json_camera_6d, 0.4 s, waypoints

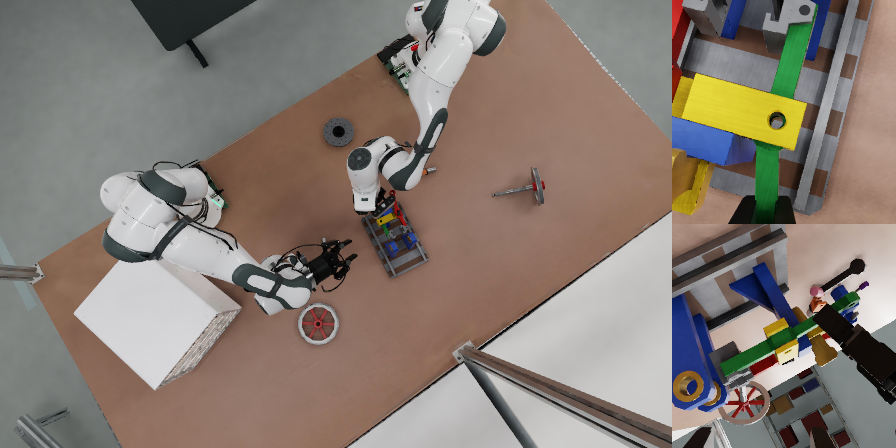R 50 84 1278, 77 -45 45, -34 -89 -31, 51. L 133 -51 1379, 19 38 90, -75 65 -12, 12. Camera 1466, -1 -18 -98
{"right": {"position": [0.050, 0.084, 1.278], "rotation": [-0.539, -0.081, 0.838, -0.342, -0.889, -0.305], "gripper": 0.051}, "left": {"position": [0.133, -0.051, 1.379], "rotation": [0.633, 0.657, -0.409, -0.751, 0.649, -0.120], "gripper": 0.012}}

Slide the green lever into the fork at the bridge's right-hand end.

{"right": {"position": [0.051, 0.084, 1.278], "rotation": [-0.539, -0.081, 0.839, -0.342, -0.888, -0.306], "gripper": 0.051}, "left": {"position": [0.133, -0.051, 1.379], "rotation": [0.633, 0.654, -0.414, -0.748, 0.653, -0.113], "gripper": 0.000}}
